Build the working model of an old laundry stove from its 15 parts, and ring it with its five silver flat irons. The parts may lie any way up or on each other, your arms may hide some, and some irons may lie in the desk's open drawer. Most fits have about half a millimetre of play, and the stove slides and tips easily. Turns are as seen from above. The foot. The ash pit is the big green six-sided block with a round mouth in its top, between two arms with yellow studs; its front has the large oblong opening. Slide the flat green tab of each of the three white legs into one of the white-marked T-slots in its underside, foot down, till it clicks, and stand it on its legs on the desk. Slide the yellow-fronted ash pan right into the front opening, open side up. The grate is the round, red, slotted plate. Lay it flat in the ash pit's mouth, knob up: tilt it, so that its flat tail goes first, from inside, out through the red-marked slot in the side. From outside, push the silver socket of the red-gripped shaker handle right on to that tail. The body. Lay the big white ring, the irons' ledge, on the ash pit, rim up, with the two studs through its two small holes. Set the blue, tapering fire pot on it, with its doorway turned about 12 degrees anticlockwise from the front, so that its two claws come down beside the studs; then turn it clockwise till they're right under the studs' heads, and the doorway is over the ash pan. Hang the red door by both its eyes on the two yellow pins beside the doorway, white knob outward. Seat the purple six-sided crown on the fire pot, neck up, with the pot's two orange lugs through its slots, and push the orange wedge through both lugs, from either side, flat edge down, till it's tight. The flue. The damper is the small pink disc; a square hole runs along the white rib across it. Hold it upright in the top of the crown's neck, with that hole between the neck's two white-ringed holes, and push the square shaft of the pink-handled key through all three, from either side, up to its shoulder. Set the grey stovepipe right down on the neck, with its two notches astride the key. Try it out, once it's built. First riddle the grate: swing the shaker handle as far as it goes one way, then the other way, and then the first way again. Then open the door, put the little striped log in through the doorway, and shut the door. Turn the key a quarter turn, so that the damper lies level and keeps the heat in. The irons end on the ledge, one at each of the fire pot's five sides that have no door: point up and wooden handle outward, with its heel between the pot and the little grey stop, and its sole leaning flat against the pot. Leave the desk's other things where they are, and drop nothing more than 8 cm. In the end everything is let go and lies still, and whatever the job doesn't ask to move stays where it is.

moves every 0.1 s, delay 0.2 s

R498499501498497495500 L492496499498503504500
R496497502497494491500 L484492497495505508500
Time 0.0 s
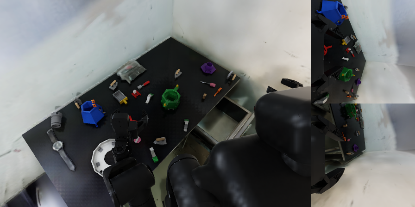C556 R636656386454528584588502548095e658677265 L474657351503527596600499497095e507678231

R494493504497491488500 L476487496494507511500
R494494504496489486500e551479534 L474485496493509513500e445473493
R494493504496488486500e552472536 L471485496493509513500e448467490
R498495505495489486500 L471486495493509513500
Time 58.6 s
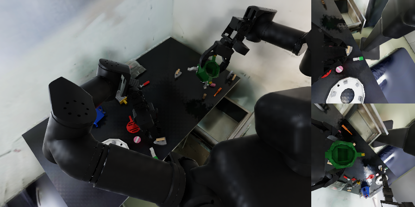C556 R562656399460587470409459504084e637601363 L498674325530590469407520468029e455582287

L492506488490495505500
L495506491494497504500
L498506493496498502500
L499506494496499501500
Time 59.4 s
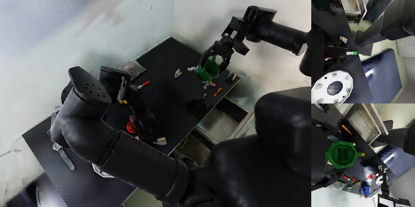C556 R562656399460587470409459504084e637601363 L495679317526584452410503457029e459580294

L499503497
L499502499
hold
hold
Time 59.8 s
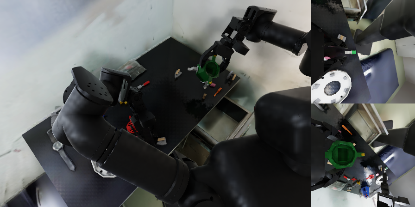C556 R562656399460587470409459504084e637601363 L495680315525583450410501456029e459581295

L501506496500499501500
L503511492
L505512490
L505512491
L504512492
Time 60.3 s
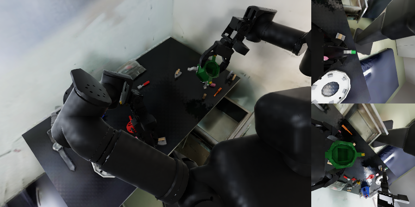C556 R562656399460587470409459504084e637601363 L495683313524583450411499455029e459582294

L504510495
L504508496
L503504498
L502503498
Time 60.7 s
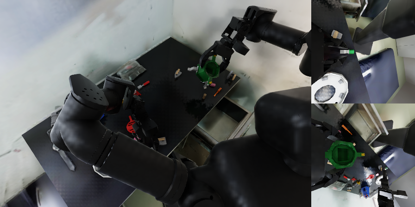C556 R562656399460587470409459504084e637601363 L496688311525583450411499455029e457584294

L502505498
L503506497
L503505497
L503504498
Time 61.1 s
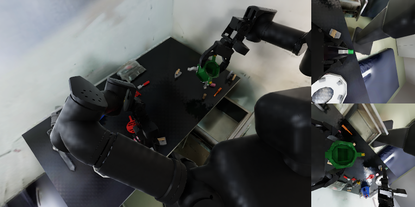C556 R562656399460587470409459504084e637601363 L497689309525583450411499455029e457585293

L502503499501499500471
L501501500501500500471
L501500501501500500480
L500500501500500500486
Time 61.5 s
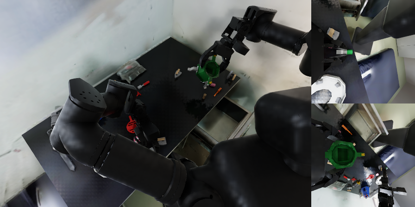C556 R562656399460587470409459504084e637601363 L497691308525583450411499455017e456585293

L500500501500500500486
L500500501500500500486
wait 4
R499487498502499502490 L501485503502500499490
R499474497504499503490 L501470506503499498490
R499479496509497506490 L503468516507498494490
R499491495513496508490 L504473523511498492490
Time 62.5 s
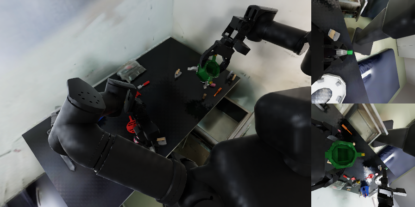C556 R562653398459586471409458503084e638600362 L498687309525583451411501454014e456584291

R501499493509496505490 L504482520509498494490
R500498492509496506490 L506482523511498493490
R499500492513495508490 L506479527513498491490
R500499493510496506490 L504483522510498494490
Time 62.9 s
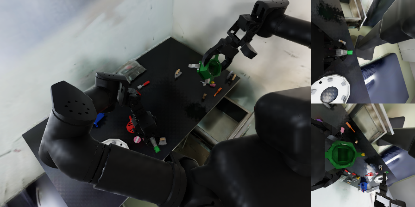C556 R562650397452586482414450492084e648593360 L499677317534586462413514453014e454582284

R498498492510496505490 L504484522511499494490
R498500493513495506490 L506480526514500492490
R500499493510496505490 L505483521511500494490
R498499492510495504490 L505483521511500495490
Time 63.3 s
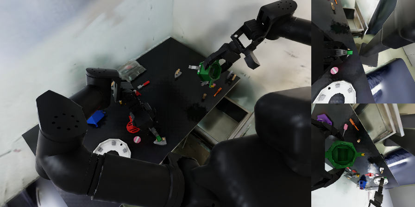C556 R562651395446584493419446478084e657592357 L501670326544587477416531455014e452585279

R498500492513494505490 L506479526514501494490
R499499493510495504490 L504482522512501495490
R499500492510494503490 L505483521511501495490
R498502493513493504490 L506481525513502494490
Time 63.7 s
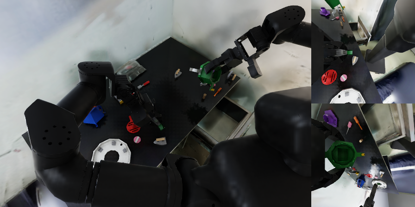C556 R562652392441581502424446463084e665593354 L503663336551586492419545462014e450588276

R499501492509494503490 L505483521511502495490
R499501492508493502490 L504483521511502495490
R499501493511491502490 L506480525513504495490
R499501493509493501490 L505482521510503496490
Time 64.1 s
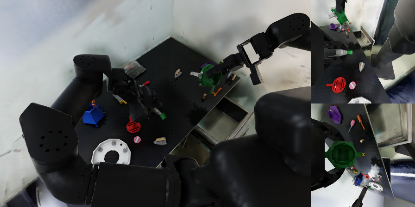C556 R562653389438578508431450448084e670595351 L505657345557582505422556472014e449590276

R498501492508492501490 L505482520510504496490
R498501493509490501490 L505480525513505495490
R500501493507492500490 L505482521510504496490
R499501493506491499490 L508487522509505496490
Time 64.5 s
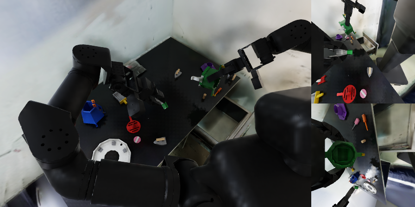C556 R562654386436576510439457434084e672595350 L507649354563577515424564487014e450591279

R499502492507487499490 L512488528512507495490
R498500494506490500490 L511491521509505496490
R498500494505490499490 L513495521508505495490
R498501493505487498490 L517498528510507494490
